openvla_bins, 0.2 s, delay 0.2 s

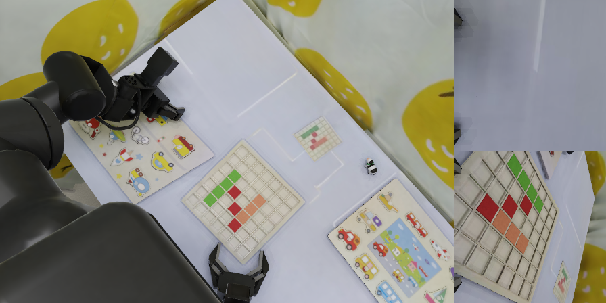R 32 230 791, 15 -75 64, 99 17 -3, 95. L -152 -141 869, 34 -15 93, 69 71 -14, 95. Camera 831, 0 -18 -98

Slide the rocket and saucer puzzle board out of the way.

128 128 128 128 128 128 225 110 139 126 130 130 127 226
